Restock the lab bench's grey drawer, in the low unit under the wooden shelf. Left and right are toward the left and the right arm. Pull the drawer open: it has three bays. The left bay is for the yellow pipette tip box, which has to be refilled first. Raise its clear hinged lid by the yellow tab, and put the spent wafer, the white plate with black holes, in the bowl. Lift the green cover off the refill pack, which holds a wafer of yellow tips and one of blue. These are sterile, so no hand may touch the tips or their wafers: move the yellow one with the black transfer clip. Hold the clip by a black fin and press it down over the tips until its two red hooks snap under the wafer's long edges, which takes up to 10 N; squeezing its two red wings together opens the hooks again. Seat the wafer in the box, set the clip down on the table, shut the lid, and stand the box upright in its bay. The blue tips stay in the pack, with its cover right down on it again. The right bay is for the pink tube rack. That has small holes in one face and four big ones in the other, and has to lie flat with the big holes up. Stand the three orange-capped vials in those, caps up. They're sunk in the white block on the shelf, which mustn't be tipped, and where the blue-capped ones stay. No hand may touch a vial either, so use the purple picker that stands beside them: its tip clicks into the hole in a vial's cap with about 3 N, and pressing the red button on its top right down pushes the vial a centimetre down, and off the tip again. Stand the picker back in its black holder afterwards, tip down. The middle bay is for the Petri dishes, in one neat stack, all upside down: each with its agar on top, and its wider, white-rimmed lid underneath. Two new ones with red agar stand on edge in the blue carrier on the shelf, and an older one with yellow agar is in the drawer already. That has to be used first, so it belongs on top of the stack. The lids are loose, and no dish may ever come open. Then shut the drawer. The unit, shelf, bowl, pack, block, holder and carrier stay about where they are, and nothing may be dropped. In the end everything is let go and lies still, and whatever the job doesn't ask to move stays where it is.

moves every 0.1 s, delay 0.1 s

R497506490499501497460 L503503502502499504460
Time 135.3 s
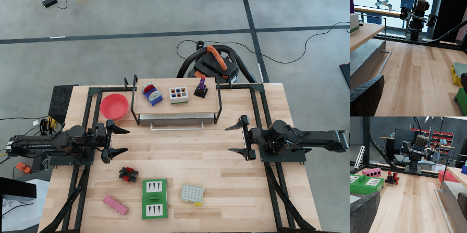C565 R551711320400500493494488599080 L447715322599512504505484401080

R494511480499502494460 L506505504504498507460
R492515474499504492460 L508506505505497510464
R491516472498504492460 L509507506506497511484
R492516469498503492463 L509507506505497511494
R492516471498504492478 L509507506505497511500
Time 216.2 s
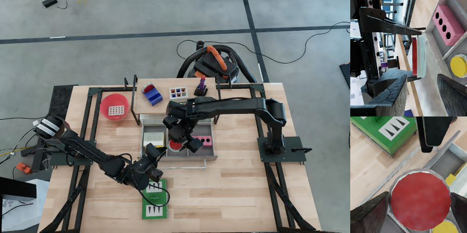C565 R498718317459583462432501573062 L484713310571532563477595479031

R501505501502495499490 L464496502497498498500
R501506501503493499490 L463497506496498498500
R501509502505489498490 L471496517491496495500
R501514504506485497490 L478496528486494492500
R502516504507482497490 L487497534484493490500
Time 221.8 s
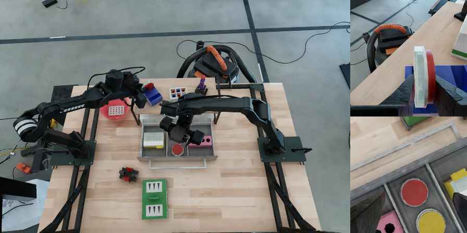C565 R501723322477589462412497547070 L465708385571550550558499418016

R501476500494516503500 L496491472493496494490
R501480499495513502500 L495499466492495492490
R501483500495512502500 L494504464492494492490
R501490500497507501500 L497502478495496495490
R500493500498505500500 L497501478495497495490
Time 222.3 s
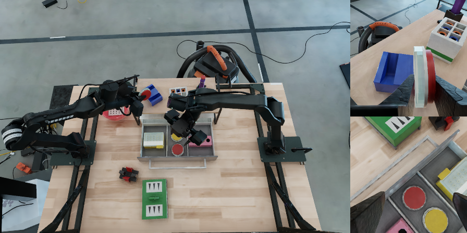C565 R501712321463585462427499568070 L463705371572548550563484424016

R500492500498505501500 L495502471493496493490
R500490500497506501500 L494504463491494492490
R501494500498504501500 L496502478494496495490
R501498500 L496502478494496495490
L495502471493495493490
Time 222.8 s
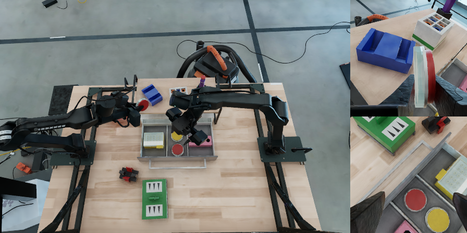C565 R502709321459583462432500573070 L461705358573546550566470431016

L494503463491495492490
L495502478494496495490
L496502478495496495490
L496503472493495494490
L495504464491494492490
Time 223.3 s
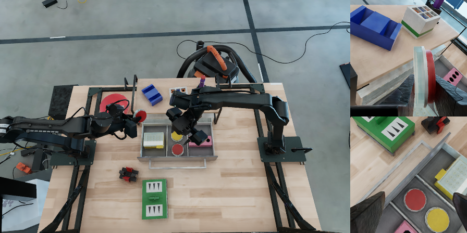C565 R502709321459583462432500573070 L459706344574543551567457439016

L497504465489492491490
L501505464488492489490
L503502475492494492490
L507503479492494492490
L512503478490493490490
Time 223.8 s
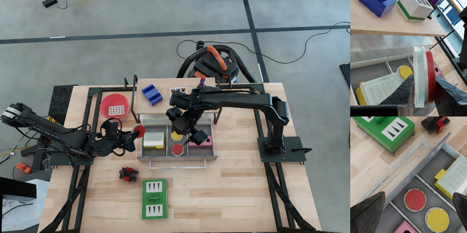C565 R502709321459583462432500573070 L459708328574540553565438456016

L518505477487491487490
L522505482487491486490
L526505488487491487490
L529505491487491487490
L532505495488491487490
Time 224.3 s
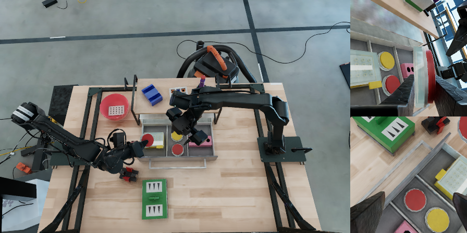C565 R502709321459583462432500573070 L469711319574536556555419480016

L533505497487491487490
L534505499487491487490
L532505499489492488490
L521504500493495492490
L517503499494496494490
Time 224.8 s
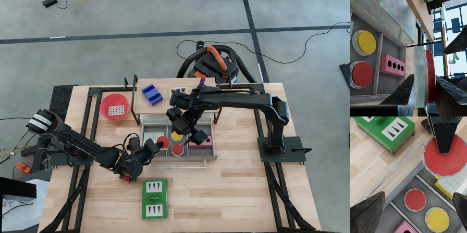C565 R502709321459583462432500573070 L485714318573533560537407505016

L517502500494495494490
L516502499494496494490
L512501500496497496490
L510501500497497497490
L508500500497498497490
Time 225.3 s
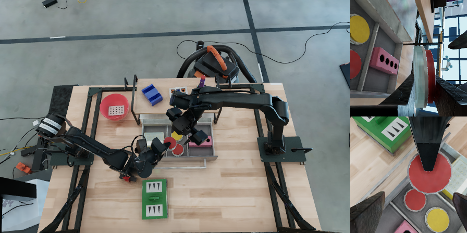C565 R502709321459583462432500573070 L492715318571532562529406515016

L506501501497498497490
L506501500498498498490
L506500500499498498490
L505501500498499498490
L504501500498499498490
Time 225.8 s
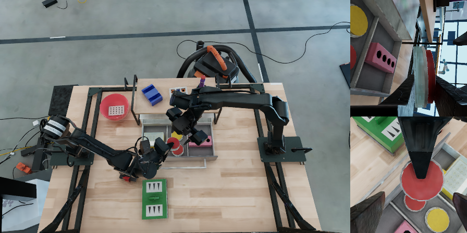C565 R502709321459583462432500573070 L495716317571532563525405520016

L504500500
L502500500
hold
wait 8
R495508497
R490517495
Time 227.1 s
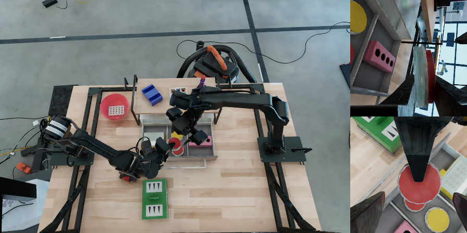C565 R501709321459583462432500573070 L497716317571532563523405522016

R488521493
R490521493
R493514495
R495510497
R498504498500501500460
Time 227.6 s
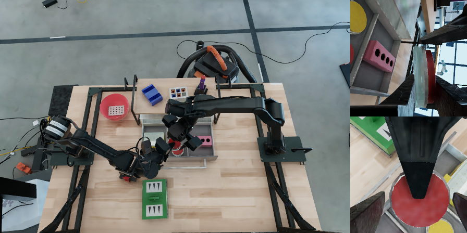C565 R497717318459583462432500573070 L497716317571532563523405522016

R500502499500501500460
R500501500500500500460
R500501501500500500460
R500500501500500500460
L500501500500500500517
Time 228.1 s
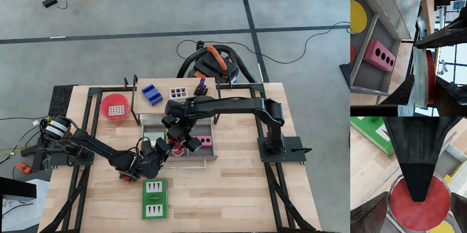C565 R497718317459583462432500573062 L497716317571532563523405522016

L500500500500500500517
L500500500500500500514
hold
hold
hold
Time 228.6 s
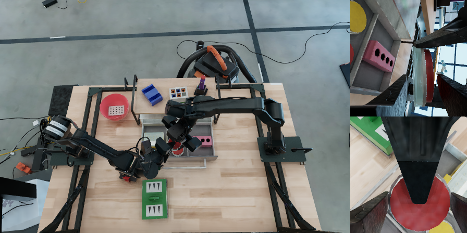C565 R497718318459583462432500574062 L497716317571532563523405522031

hold
L491496492
L481493483
L472492481
L468494485
L466494487
L479496492
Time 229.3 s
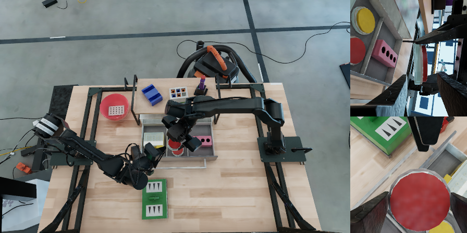C565 R497718318459583462432500573062 L485712310571531563523405521031

R501503501501498499490 L477498497502501502500
R501504502502495499490 L470497500504503503500
R501505500503493499490 L467497499505504503500
R501508501504489498490 L475498503510507505469
R502512502506486498490 L482498504513510507469
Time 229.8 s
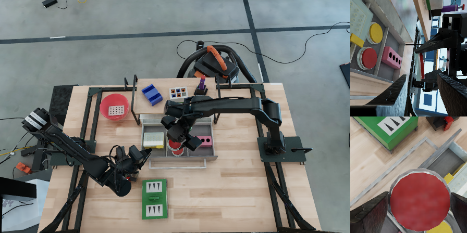C565 R497720318463585462427499568062 L472710309573530561527405515025

R503515503507483498490 L488498506516512508481
R503515503506482497490 L492498505516512508500
R503515503506482496490 L494499505515512507500
R503515503507482497490 L495499506516512507500
R503515503507483497490 L495500507516512508500
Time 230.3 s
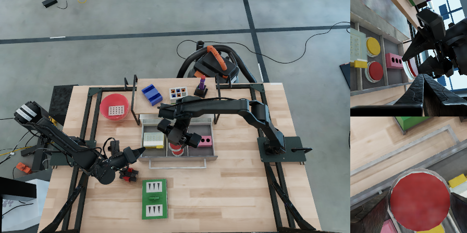C565 R498727320479590462410497544062 L466709312581525553539409484000

R502515503507483497490 L495499506516512508500
R503514504507483497490 L496499505516512507500
R503514504507482497490 L496499505516512507500
R502517503506482497490 L496499506516511508500
R502520503506483497490 L495500506516511508500
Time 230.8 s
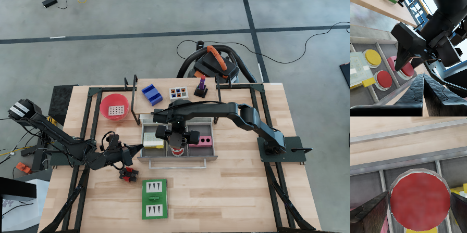C565 R500735322494595468401499515062 L464709314588523541543424452000

R502524502504489498490 L495499506516512508500
R501528501503493499490 L495500505516512508500
R500519501501497500490 L497500503509507505500
R500513500 L497500503509507504500
R499512500 L496499505512510506500
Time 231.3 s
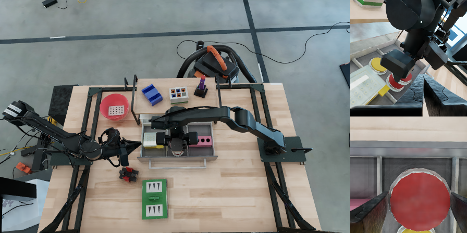C565 R500745323501596473400501499062 L462709317592526531540442429000

R500516500 L495499506516512507500
R499516500 L495500504516512508500
R500510499 L497500504510507505500
R501503500 L498500504510507505500
R501500500 L497499505513509506500
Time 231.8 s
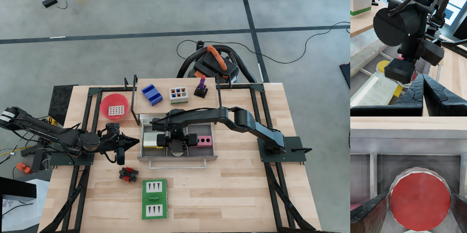C565 R500751323501596473400501499062 L460709319593531521532463413000

L495498506516512507500
L495499505515511507500
L497499503509507504500
L498499502507506503500
L497499503508506504500
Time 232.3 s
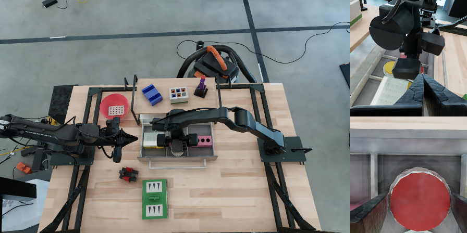C565 R500751323501596473400501499062 L458708322592536512519484403000

L497498503510507505500
L498500502507505503500
L498499503505505502500
L498500502506506503500
L499500501505504502500
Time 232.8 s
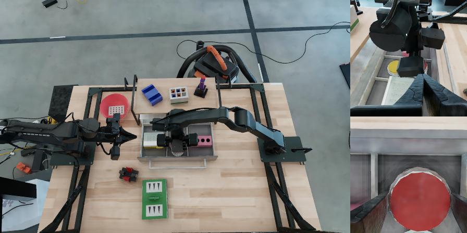C565 R500751323501596473400501499062 L457708323591541507510496401000

hold
hold
hold
hold
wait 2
R500500500500500500514
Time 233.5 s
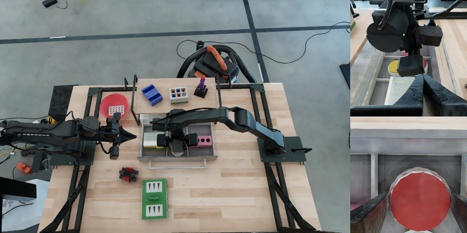C565 R500751323501596472400501499062 L456708323591541506507499400000

R499500500500500500509
R500500500500500500508
hold
hold
hold
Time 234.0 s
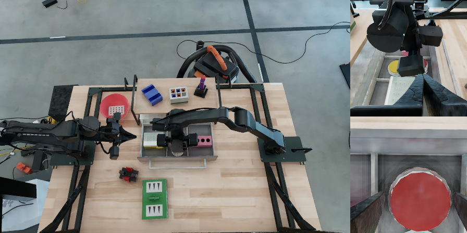C565 R500751323501596472400501499071 L456708323591541506507500400000

R499491500
R500481500
R500478513505500501500
R500482525509501503500
R499490521507501503500
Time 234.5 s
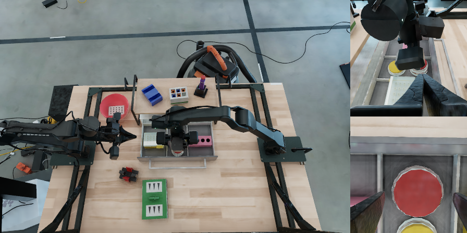C565 R500745325500597476400500499071 L456708323591541506507500400000

R499496519506500502500
R499498518506500502500
R500498519507500503500
R500498515505500502500
R499500512504500501500
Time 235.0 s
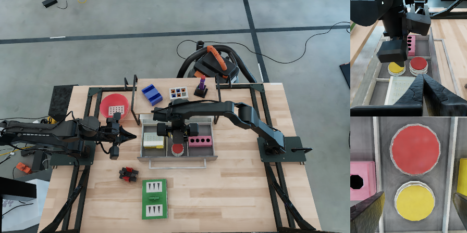C565 R500742335495599487400495500071 L456708323591541506507500400000

R499499510503501501500
R500500508503500501500
R500499507
R500500505502500501500
R500500505
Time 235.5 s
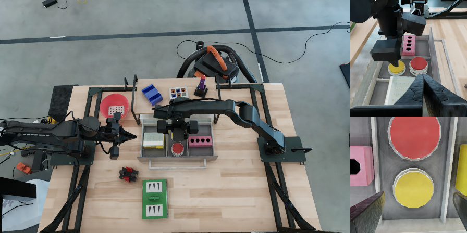C565 R500742339494599491400494499071 L456708323591541506507500400000

R500500506502500501500
R500499505
R501500504
hold
hold
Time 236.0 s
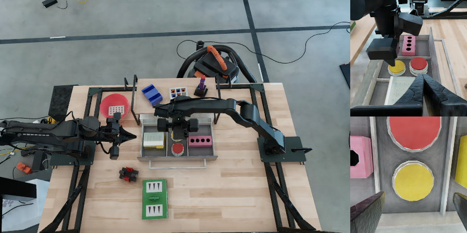C565 R499742342492600494400492499071 L456708323591541506507500400000

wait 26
R499509500500500497500
R499517500500500494500
R500522500499500493500
R500522501499500495500
R500520500
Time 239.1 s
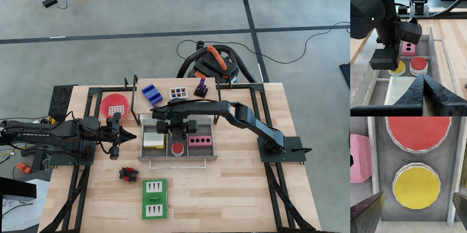C565 R499748342500600493400499499071 L456708323591541506507500400000

R500518499
R500513500
R500510500
R500505500500500500460
R500502500500500500460
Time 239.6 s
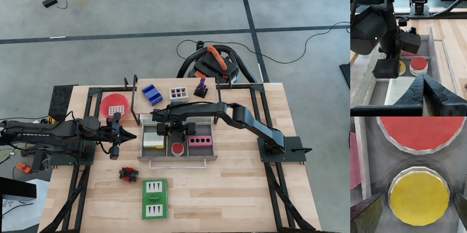C565 R499755342500600493400500499066 L456708323591541506507500400000

R501501500500500500460
R500500499500500500460
R500501500500500499460
R501491500
R500481500
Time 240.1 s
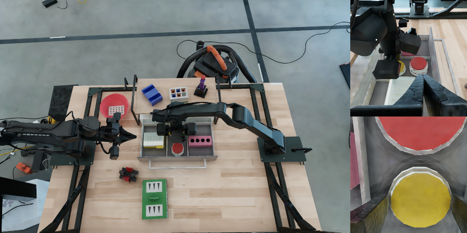C565 R499755342501600493400501499061 L456708323591541506507500400000

R500472498
R500467496
R501478484
R502489472
R501498468
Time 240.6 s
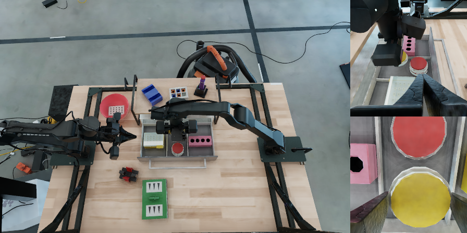C565 R500743338501600493400501498061 L456708323591541506507500400000

R501499474
R501499479
R501500488
R500501491
R500503490
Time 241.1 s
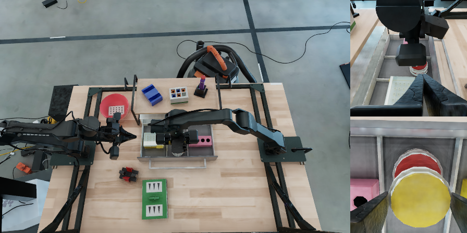C565 R500743327501600493400501498061 L456708323591541506507500400000

R500503490
R500501490
R500501495
R500502499
R500504500
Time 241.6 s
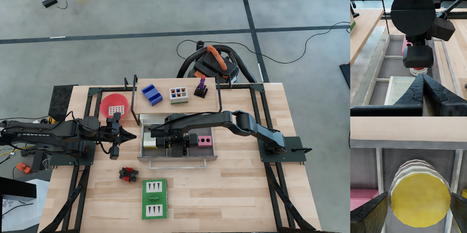C565 R500744323501600493400501498061 L456708323591541506507499400000

R500505500
R500505500
R500504500
R500503499
hold
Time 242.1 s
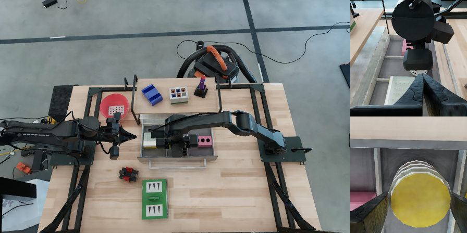C565 R500747323501600493400501498061 L456708323591541506507499400000

hold
hold
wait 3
R500501500500500500514
R500501501500501500510
R500500500500500500508
